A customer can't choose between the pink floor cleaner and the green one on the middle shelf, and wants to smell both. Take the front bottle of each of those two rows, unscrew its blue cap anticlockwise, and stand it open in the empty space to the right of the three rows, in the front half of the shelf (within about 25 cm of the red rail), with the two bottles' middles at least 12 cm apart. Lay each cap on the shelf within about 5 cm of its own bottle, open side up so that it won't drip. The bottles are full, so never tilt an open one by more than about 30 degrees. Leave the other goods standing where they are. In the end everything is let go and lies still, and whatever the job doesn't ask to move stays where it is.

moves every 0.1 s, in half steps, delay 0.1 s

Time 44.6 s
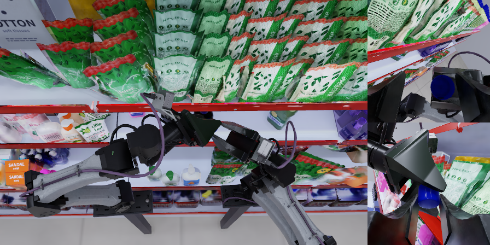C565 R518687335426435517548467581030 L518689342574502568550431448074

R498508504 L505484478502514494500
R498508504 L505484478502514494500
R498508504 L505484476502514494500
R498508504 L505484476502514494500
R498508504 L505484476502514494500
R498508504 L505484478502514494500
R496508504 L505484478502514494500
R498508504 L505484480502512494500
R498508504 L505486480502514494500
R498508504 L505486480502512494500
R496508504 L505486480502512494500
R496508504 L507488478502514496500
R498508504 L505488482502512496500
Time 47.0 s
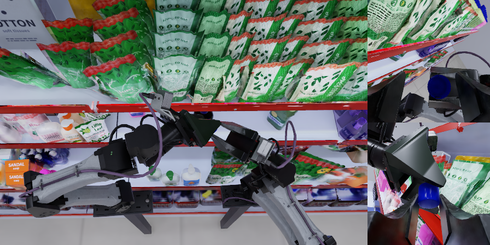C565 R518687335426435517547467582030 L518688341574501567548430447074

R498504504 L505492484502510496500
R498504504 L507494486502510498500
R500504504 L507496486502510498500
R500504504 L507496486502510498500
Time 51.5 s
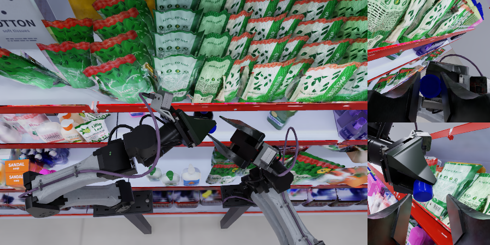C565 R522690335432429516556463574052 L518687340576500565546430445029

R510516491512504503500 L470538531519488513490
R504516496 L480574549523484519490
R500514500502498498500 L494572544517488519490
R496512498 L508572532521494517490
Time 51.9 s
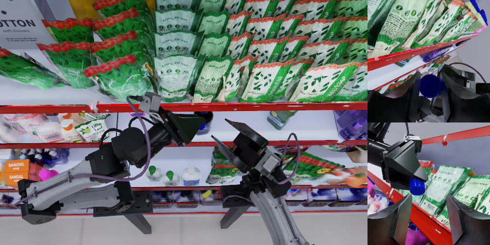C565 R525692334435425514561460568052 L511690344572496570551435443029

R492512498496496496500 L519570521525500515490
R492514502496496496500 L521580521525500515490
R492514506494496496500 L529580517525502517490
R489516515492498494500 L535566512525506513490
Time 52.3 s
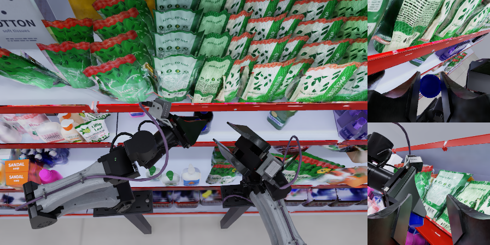C565 R526691331436424511561457566052 L514704348570498571559446440029

R489516515492498494500 L546566510525508515490
R489516515492498494500 L538552506521506511490
R489516515492498496500 L544562508523506515490
R491516516492498496500 L544570510525506519490
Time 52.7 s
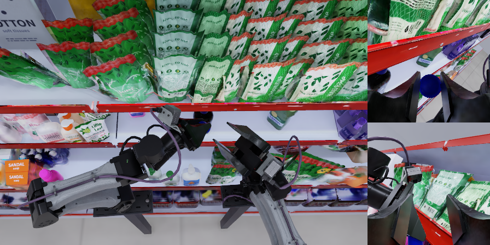C565 R526691331436424511561457566052 L518714350571495571562457435029

R491516516490498496500 L548580510529506521490
R491516518490498496500 L538558506523506517490
R491516516490498496500 L538554504523506517490
R491516518490500496500 L540552506525506515490
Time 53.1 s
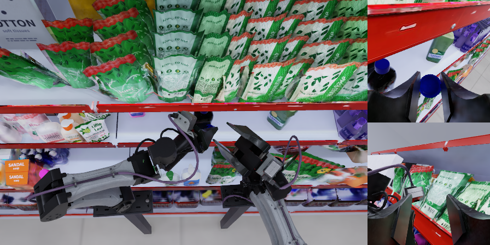C565 R526691331435424510561457567052 L525726353571498570567471431029

R491516518490498496500 L548568510527506519490
R491516518490498496500 L536566508521504519490
R491516520490500496500 L540554508523506519490
R491516518490498496500 L550542510527506517490
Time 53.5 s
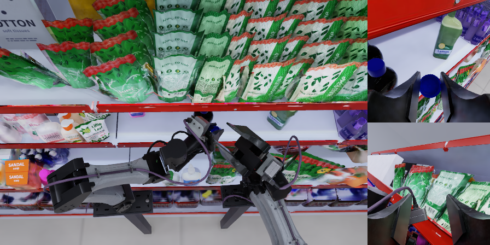C565 R526691331435424510561457567052 L530735356572499570568483429029

R491516518490498496500 L559554513529508521490
R491516520490500496500 L557564513525508525490
R491516518490498496500 L554552511523508523490
R491516518490498496500 L554546511521508521490
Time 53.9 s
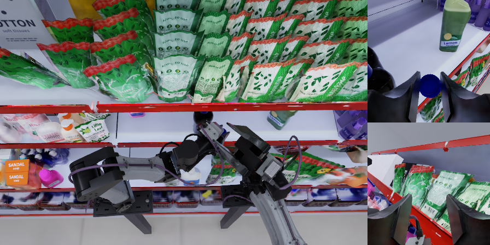C565 R526691331435424510561457566052 L538749359573505569569502427029

R491516518490498496500 L544530506517508515490
R491516518490498496500 L536544502511510519490
R491516518490498496500 L532556498507510524490
R491516518490498496500 L534572498503512528490
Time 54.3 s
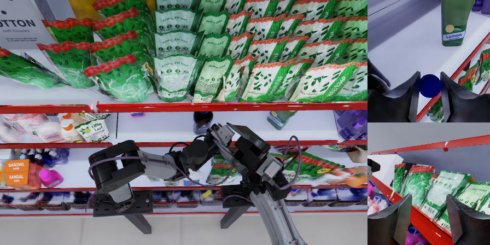C565 R526691331435424510561457566052 L543756361573508568567512426029

R491516518490498496500 L534586506496510532490
R491516518490498496500 L533596512490508536490
R491516518490498496500 L533604518484506537490
R491514516490498496500 L523590513484506531490
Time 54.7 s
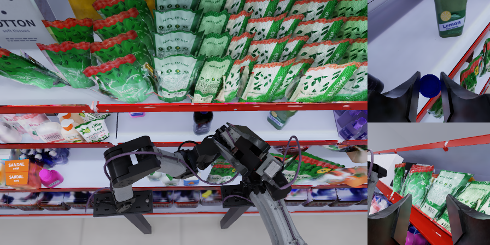C565 R526691331435424510561457567052 L549764363574517565563517424029

R493510514492498496500 L523592519476504531490
R495508512494500498500 L531594524470502533490
R496506510494500498500 L537590522466500530490
R498504506 L537600518460502530490
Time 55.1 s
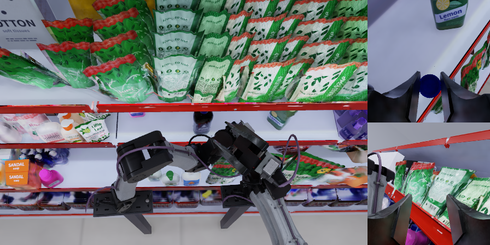C565 R525693333434426512560458568052 L558772368572531563560518422029

R498504506 L533614514456504530490
R500502504 L527612511456506530490
L527600519459508522490
L531582530461508516490
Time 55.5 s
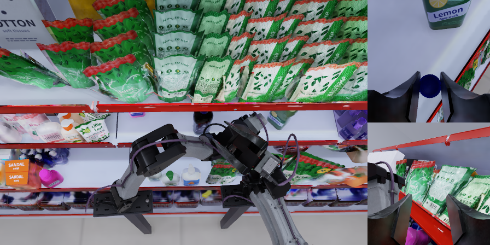C565 R525693333434426513559458569052 L566780373569546556558510419029

L540570540463508510490
L527564525472508509490
L515572519480504507490
L507582514486502507490
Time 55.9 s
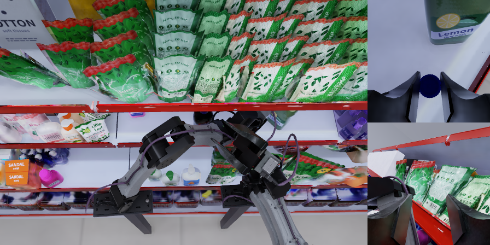C565 R525693333434426513559458569052 L573782381571549550557502418029

L505576516490500507490
L505548512494500504490
L506518506496500498490
L512500503
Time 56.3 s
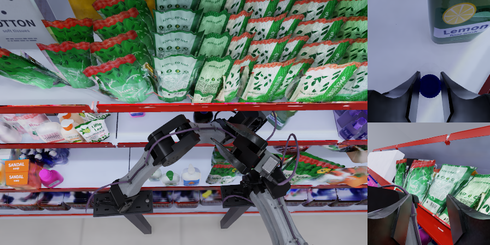C565 R525693333434426513559459569052 L574788384570551550557501418029

L512498503498500494490
L512496501
R500498496 L510498498498500496490
R500498496 L512494499498500494490
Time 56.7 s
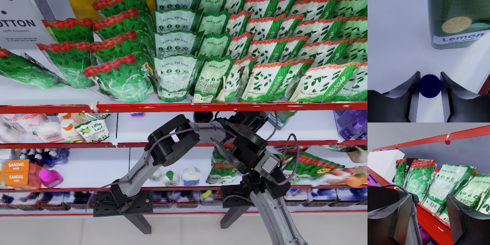C565 R525693334434426513559459569052 L575786384571550550557501418029

L512492499
R502496502 L512490501500500494490
R502496502 L512490501
R502496500 L508494500
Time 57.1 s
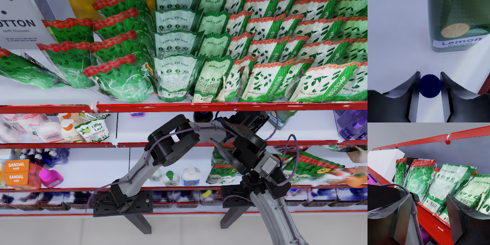C565 R525694333433427513559458569052 L576785384571549550557500418029

R502496500 L508496500
R502496500 L506496500
R502496500 L506496500
R502496500 L506496500
R502496500 L506496500
R502496500 L506496500
R502496500 L506498500
R502496500 L504498500
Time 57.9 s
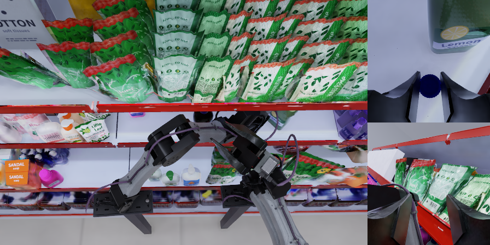C565 R525694333433427513560458568052 L577784385572548551558500418029

R502496500
R502496500
R502496500
R502496500
R502496500
R502496500
R502496500
R502496500 L502504498
R502496500 L502504498
R502496500 L514514499502498498490
R502496500 L526524499504496496490
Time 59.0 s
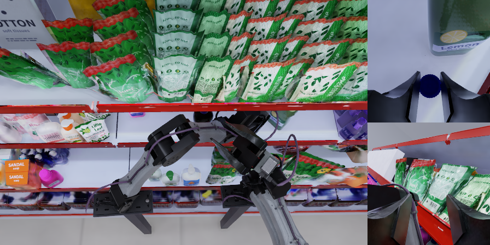C565 R525694333433427513560458568052 L577783385572547551558499418029

R502496500 L532538498
R502496500 L530556491
R502496500 L510564491500498506490
R502496500 L496560496500496508490
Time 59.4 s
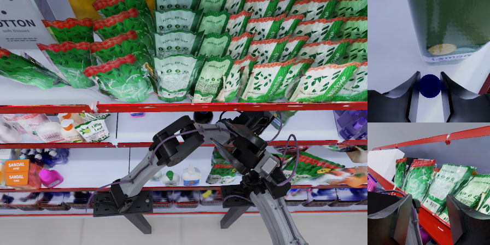C565 R525694333433427513560458568052 L583785384574543551557498418029

R502496500 L488554497500496508490
R502496500 L484554497498496510490
R502496500 L480558493495496512524
R502496500 L476562491495496516524
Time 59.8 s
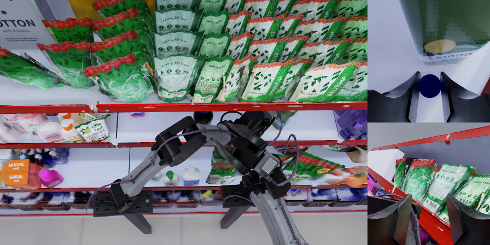C565 R525694333433427513560458568052 L583788384574543551557498418029

R502496500 L478544495495498514521
R502496500 L478530497497500514500
R502496500 L465526486495500518500
R502496498 L449520475493498522500
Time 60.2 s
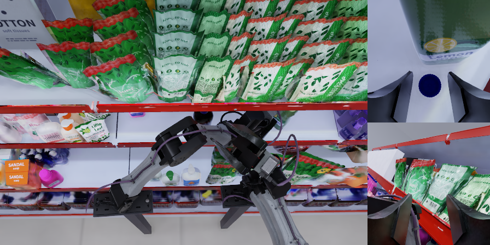C565 R525694333433427513560458568052 L583788384574544551557498418052

R502496498 L447472475497494512500
R502496498 L451418482502490498500
R502496498 L468382496511484481535
R502496498 L480376507518478467535
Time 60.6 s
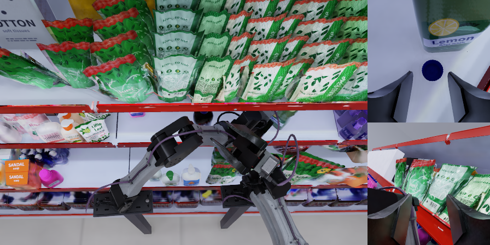C565 R525694333433427513559458569052 L578781382573544553559498419065

R502496498 L458436492513474475521
R502496498 L433494475505472486500
R502496498 L416524462498472494500
R502496498 L433512473500476496500
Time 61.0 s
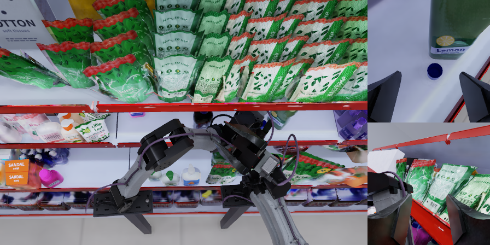C565 R525694333433427513559458569052 L571777379571536561567495426086

R502496498 L435484475504476490500
R502496498 L429466470507474488500
R502496498 L414466460505472488500
R502496498 L429470468504476490500
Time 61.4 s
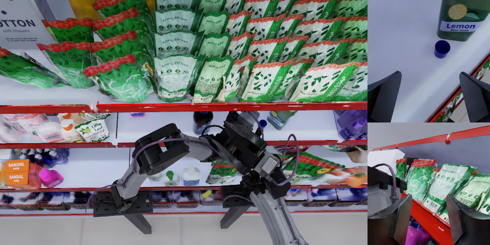C565 R525694333433427513559459569052 L563778374566534567573494431086

L425476474504476494500
L415484476504472496500
L399490469502470498500
L417490474504474498500
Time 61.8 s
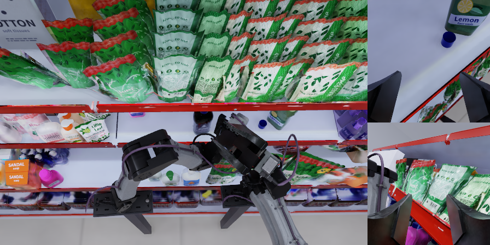C565 R525693333434426513559459569052 L552774368560531574579492440086

L413490480504472498500
L405492481506468500500
L389494476506466502500
L411494484506472502500
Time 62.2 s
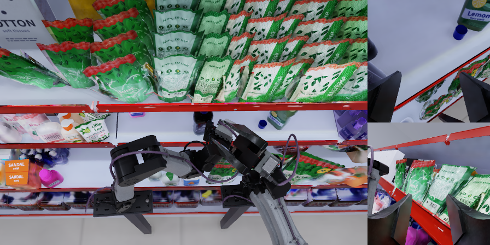C565 R525693333434426513559459569052 L541772364552528581585492448086

L406496491508470502500
L396502495508466504500
L380504492510464506500
L406500495508470504500
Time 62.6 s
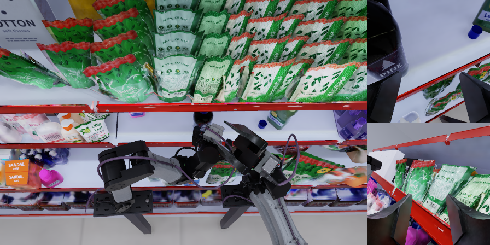C565 R525693333434426513559459569052 L529770362542525587591492459086

L406502503508470504500
L399508509508466504500
L379514512508462506500
L399510511508468506500
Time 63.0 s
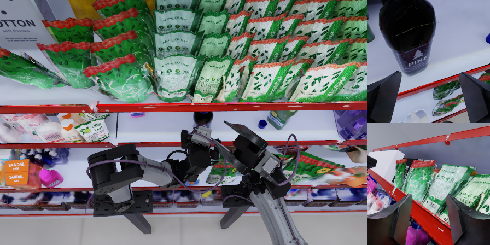C565 R525693333434426513559459569052 L519769363531521593595493470086

L399510515508468506500
L391512521508466508500
L377516524508462508500
L377518526507462510500
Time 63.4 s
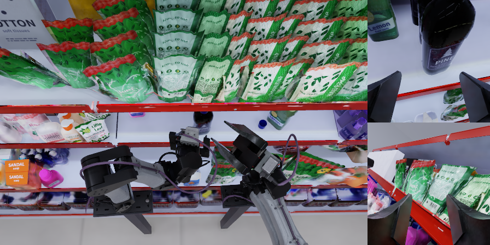C565 R525693333434426513559459569052 L507770366519518597598493482086

L379518526507462512500
L381520526507464514500
L383522526505464514500
L382524528503464516500
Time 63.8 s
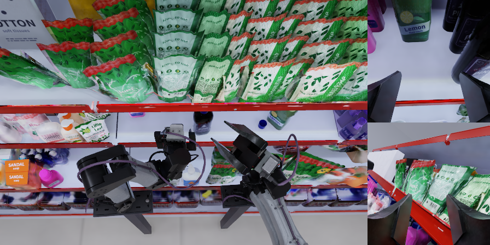C565 R525693333434426513559459569052 L492771371502515599600492499086

L387530526499466518500
L387530526497468518500
L391528525497468516500
L403526521495472514500
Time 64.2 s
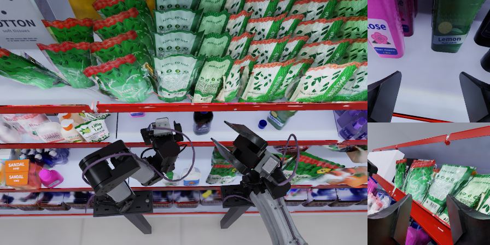C565 R525693333434426513559459569052 L477772378483512598598493518086

L429524509495484514500
L444522507493488514500
L450522508493488514500
L449522510491486514500
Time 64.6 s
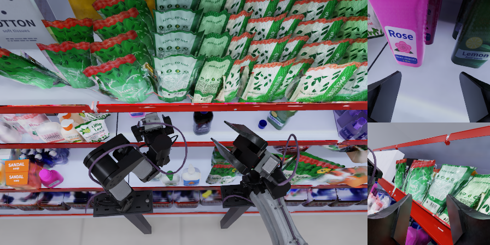C565 R525693333434426513559459569052 L469773382472511595596493528086

L458520508491488514500
L468514506493490512500
L474514507494492510500
L478516501492496510500
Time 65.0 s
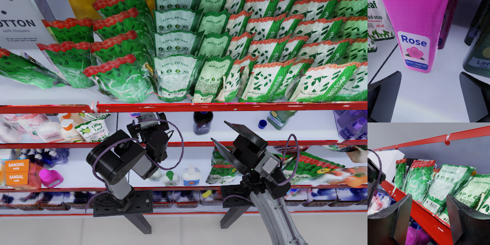C565 R525693333434426513559459569052 L465773385467511594594493534086

L478516501491496512500
L480518501491498512500
L480518501489498511500
L480520499489498511500
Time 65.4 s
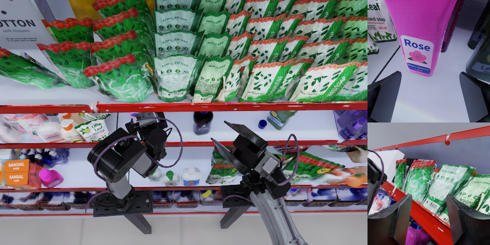C565 R525693333434426513559459569052 L463773386465511593593493536086

L482520497490498509500
L482522495488496509500
L484522493488498509500
L486524491487498511500
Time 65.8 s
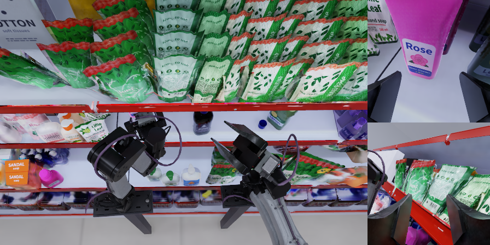C565 R525693333434426513559459569052 L462773387464510593593493537086

L485524489487498511500
L485524489487498511500
L485524489487498511500
L485524489487498511500
L485524489487498511500
L487524489488498509500
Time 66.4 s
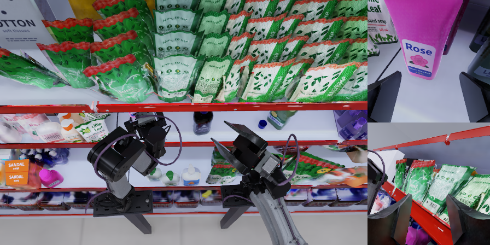C565 R525693333434426513559459569052 L461773387464511592593494537086

L491520490490500509500
L493516490494500508500
L494510492496500506500
L494510492496500504500
